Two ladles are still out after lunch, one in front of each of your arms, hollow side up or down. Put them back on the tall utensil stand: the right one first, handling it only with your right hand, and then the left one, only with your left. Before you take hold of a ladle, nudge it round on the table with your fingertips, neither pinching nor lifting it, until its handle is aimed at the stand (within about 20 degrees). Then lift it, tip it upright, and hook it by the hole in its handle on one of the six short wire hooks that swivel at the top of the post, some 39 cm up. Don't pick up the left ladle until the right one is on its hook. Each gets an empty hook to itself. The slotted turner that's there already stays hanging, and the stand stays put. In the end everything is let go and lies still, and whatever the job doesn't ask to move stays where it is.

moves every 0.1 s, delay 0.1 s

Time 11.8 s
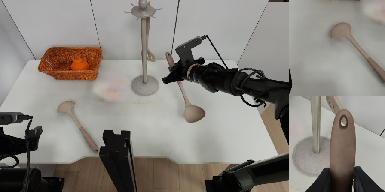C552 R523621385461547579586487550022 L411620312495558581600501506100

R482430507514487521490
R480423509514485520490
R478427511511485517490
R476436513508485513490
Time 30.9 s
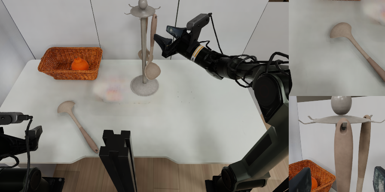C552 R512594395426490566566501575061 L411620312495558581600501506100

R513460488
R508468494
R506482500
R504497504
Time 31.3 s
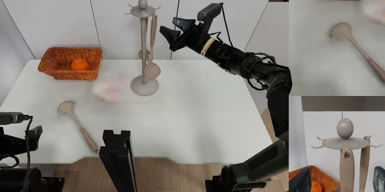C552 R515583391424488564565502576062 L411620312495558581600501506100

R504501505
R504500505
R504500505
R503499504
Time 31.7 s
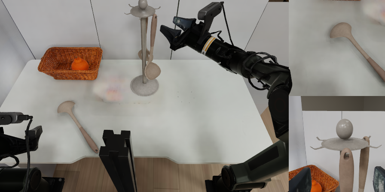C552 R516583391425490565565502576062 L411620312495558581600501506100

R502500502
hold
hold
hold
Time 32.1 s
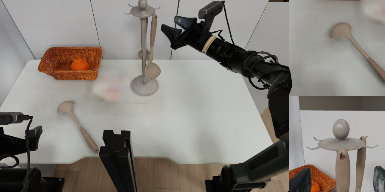C552 R516583392425490566566502575062 L411620312495558581600501506100

hold
R504498500500503500500 L503502505496506504461
R509495500501506500500 L506504511493512509461
R513494499501508500500 L509506516490516512475
R515494498502509500500 L510507519488518513494
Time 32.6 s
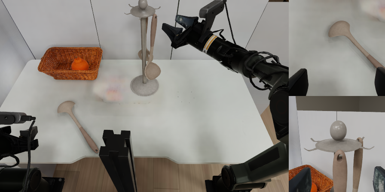C552 R517582392427490568568501573062 L412620313497561580600506499064

R517497498501510499500 L511507520488519513500
R517498498501510499500 L513507520489520513500
R517499497501510499500 L513508520489520513500
R517499497501509500500 L514509520490520512500
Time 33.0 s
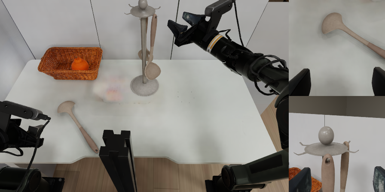C552 R522579392434489575575499566062 L414623318502570571595520477061

R517499496500509500500 L515510519490520511500
R517500496500509500500 L516511518490520511500
R516501495500509499500 L516513518490521511500
R516502495500509499500 L515514518490521512500
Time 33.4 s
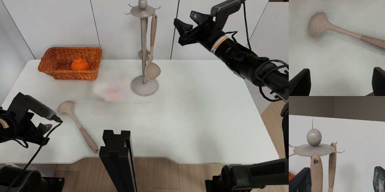C552 R528578391442488580581498558062 L419627323508578562585527454061

R517502495499509499500 L516515517491521512500
R517503494499509499500 L517517516491520510500
R517503494499509499500 L518518514491521510500
R517504493499509499500 L517519514491522511500
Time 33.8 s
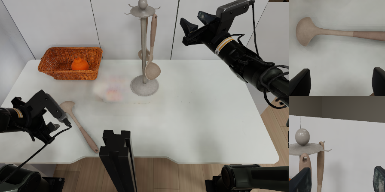C552 R533577389450489586586496550062 L423632327511585551568531434061

R516505493499509500500 L518521512491522510500
R516506493498508500500 L518522511491522510500
R516506492498508500500 L519523510491522510500
R515507492498508499500 L519524509491522509500
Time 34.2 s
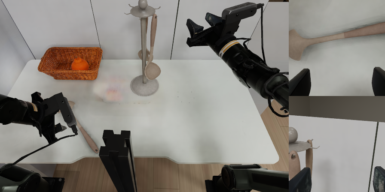C552 R538577387458490590591496542062 L428638331512591540546531417061

R515507491498508499500 L519526508491523509500
R515508491497508499500 L518527506491523509500
R515509491497507499500 L519528504491523508500
R515510491497507499500 L519529503491523508500
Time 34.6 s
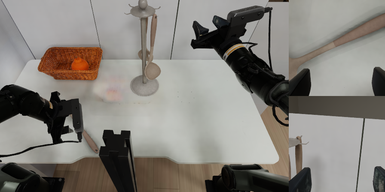C552 R543578385466491593594496534062 L433645333511595529521526406061

R514510491497507499500 L519530501491523508500
R514510490497507500500 L519530499491523507500
R514511490497507500500 L517531497491523507500
R513512489497506500500 L517533496490523507500
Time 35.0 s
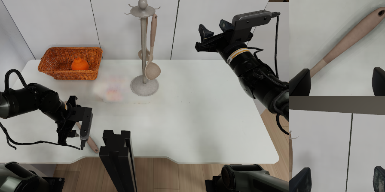C552 R548579382473494596596496527062 L438654333509598517494518402061

R512512490496506499500 L515532495491521506500
R511511491496505499500 L513529494492518506500
R509511492497504499500 L511525494492515505500
R505509495498503500500 L508517495494510503500
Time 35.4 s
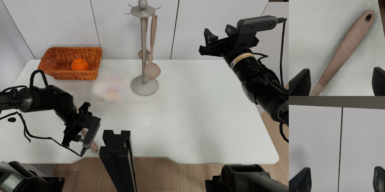C552 R552581379479497598598496521062 L442663331506600508471509405061

R504508496 L506515496495508503500
R503508496498502500500 L506515495495508502500
R502508495 L506515495495507503500
R502508495 L505515495495507503500
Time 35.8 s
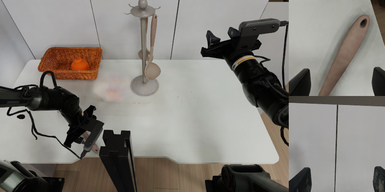C552 R553582378482498598598497518062 L444666331504600504462505408061

R502508496498501499500 L505514495495506503500
R502508496 L505514495495507503500
R502508496498501500500 L504514495495507502500
R501507497 L503511496496505502500
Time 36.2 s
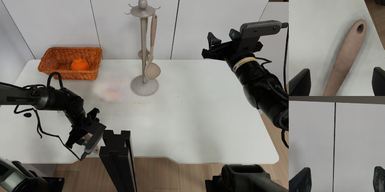C552 R554583377483499598598497517062 L445669330502600501456502410061

R501506498 L502509496497503502500
R500505499 L502507496497501501500
R500505499 L502507497497500501500
R500505499 L501507497497500501500
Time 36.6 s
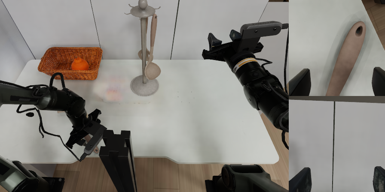C552 R555583376483499599599497517062 L445669330502600500453501412061

R500504499 L501507496497500501500
R500503499 L501505497
L501503498
hold
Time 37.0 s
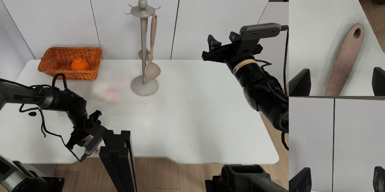C552 R555585376483500599599497517062 L445671329501600498453499412061

hold
hold
hold
L496511503
L493523505500501500500
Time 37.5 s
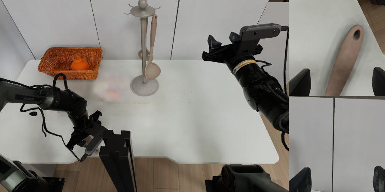C552 R555585376483501599599497517062 L446672329501600498452499412061

L492524506
L491521504
L497512504
L502506505
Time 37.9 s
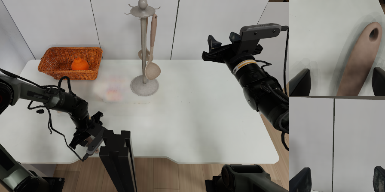C552 R555585376483500599599497517062 L445678332503600499452501412061

L512502515499494501500
L522499525500488501500
L517499519499489501500
L515499521498487501500
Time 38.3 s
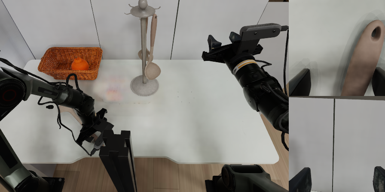C552 R555585376483500599599497517062 L450679338503600500457501410061

L515499524498486501500
L511499519498488501500
L512498522498486500500
L512499526498485500500
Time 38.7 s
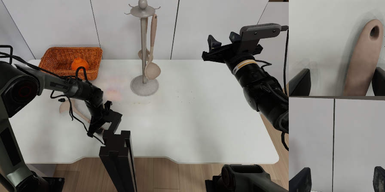C552 R555585376483500599599497517062 L455679347503600500468501405061

L508499521498487501500
L506498526498486500500
L506498530498484500500
L503499524498487500500
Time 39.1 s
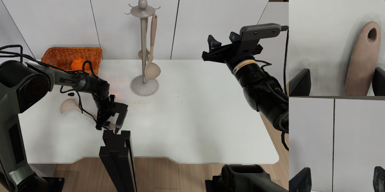C552 R555585376483500599599497517062 L460679355504600500480501402061

L502498527498486500500
L501498531498485499500
L500498525498487499500
L498498528499486499500
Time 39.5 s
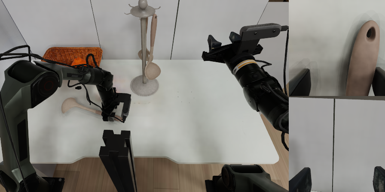C552 R555585376483500599599497517062 L462679366505600500494500400061

L495498533498484499500
L496498525498487499500
L493497528499486499500
L491498532499484498500
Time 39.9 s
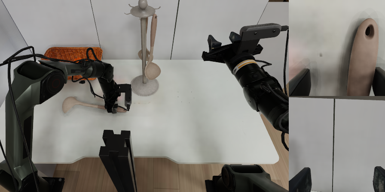C552 R555585376483500599599497517062 L462679376507600501507500400061

L492498525499487499500
L490497528499486498500
L486497532499484498500
L489497525499487498500
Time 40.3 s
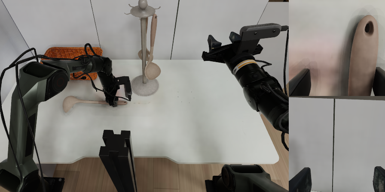C552 R555585376483500599599497517062 L461679385509600502520501402061

L487497524499487498500
L485498523499488498500
L486498522499488498500
L487497517499490498500
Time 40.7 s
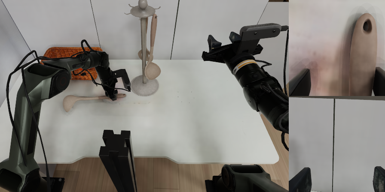C552 R555585376483500599599497517062 L458679394511599504532500405061

L493498504499494499500
L497498494
L500499489498499500500
L501498487
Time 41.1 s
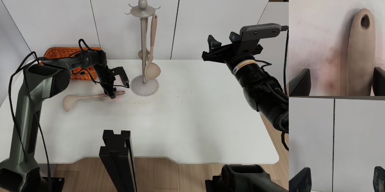C552 R555585376483500599599497517062 L456680396512599504537499407061

L503495490500500500500
L503496490
L503496490501500500500
L502496491
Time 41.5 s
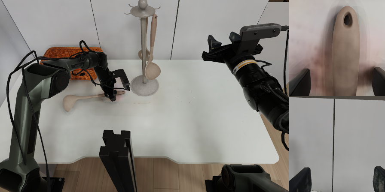C552 R555585376483500599599497517062 L457680393512599502536498407061

L501496494
L500496496
L499496497
L498496498
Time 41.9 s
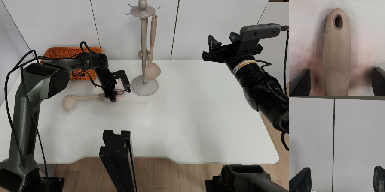C552 R555585376483500599599497517062 L458680392512599503535499406061

L498496498
L498496497
L499496498
L499496500
L500497501
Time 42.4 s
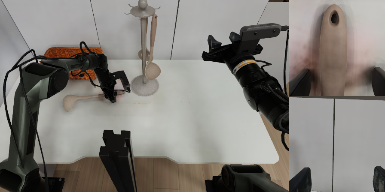C552 R555585376483500599599497517062 L457680391512599503536498407061

L500498501
hold
hold
hold
L501501503500502500460
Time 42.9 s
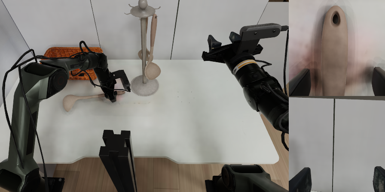C552 R555585376483500599599497517062 L457679391512599503537498407061

L502502505500502500460
L503502508500503500460
L503504507499503500474
L502505504499503500479
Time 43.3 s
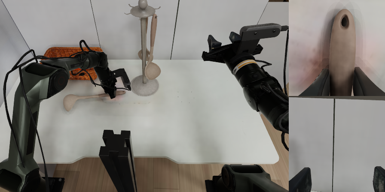C552 R555585376483500599599497517062 L458679393512599505536500407022

L501505501499502501479
L500505500499502501479
L500505500
L500505499
L500505499
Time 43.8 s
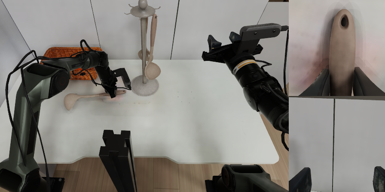C552 R555585376483500599599497517062 L458679394512599505535500406022

L500505499
L500505499
L499504498
L499504498
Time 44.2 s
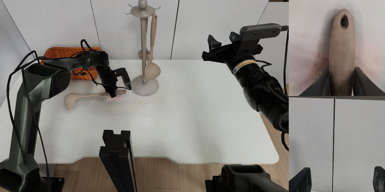C552 R555585376483500599599497517062 L459679394512599505534500406022

L499504498
L496491497499500499490
L494478497499500498490
L492465494502498494490
L490451492505495490490
L496445493511491485490
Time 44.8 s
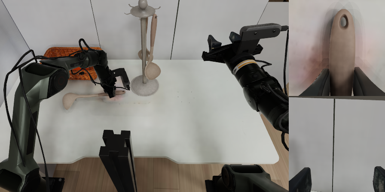C552 R555585376483500599599497517062 L457676391514599502533498406022

L502446496515488483490
L507449497518486482490
L510451496519485482490
L510451496520484483490
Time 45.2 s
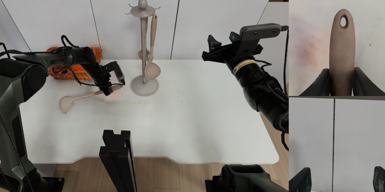C552 R555585376483500599599497517062 L458662387529594519544504410022

L510450496520484484490
L512449496521485484490
L513447495521486484490
L514447495521486484490
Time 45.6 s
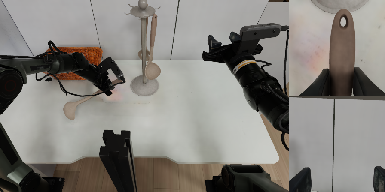C552 R555585376483500599599497517062 L462650383537584541558514419022

L514446494522486484490
L515445494522486484490
L515444494522486484490
L515443495521486483490
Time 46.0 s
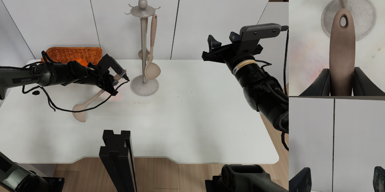C552 R555585376483500599599497517062 L468638380541567561568521430022

L515442495521486482490
L516441496520486481490
L517440496520485481490
L517438497519484481490
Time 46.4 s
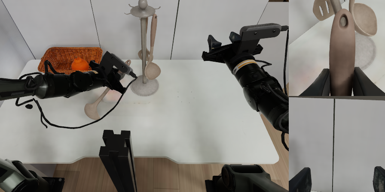C552 R555585376483500599599497517062 L475626378543550576577523441022

L514439498518483481490
L512439500516481481490
L512437502516480480490
L511441503513479480490
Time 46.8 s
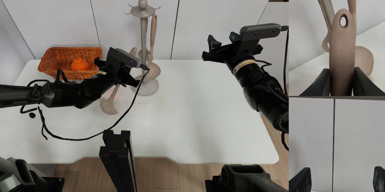C552 R555585376483500599599497517062 L484611376537529588589518457022

L509446503511479481490
L506452509509482483490
L503457515507484486490
L498469513505489490490
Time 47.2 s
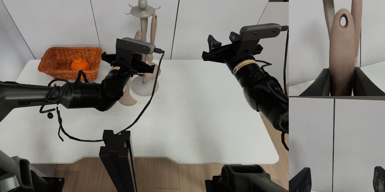C552 R555585376483500599599497517062 L490598378523513596597507476022

L495479507503493494490
L493486502502496496490
L493487501502497496490
L493487501502497496490
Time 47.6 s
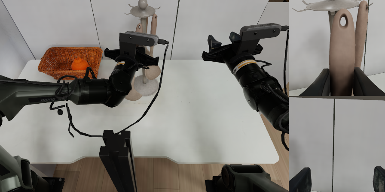C552 R555585376483500599599497517062 L491595380518511598598504481022

L493486501502497496490
L494488501502498497490
L495491500501499497490
L496493500
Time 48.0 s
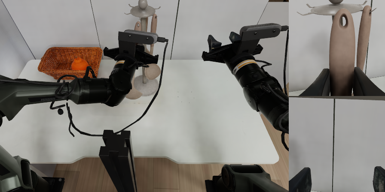C552 R555585376483500599599497517062 L490593380516509598599503483022

L497494500
L498496500
L499498500
hold
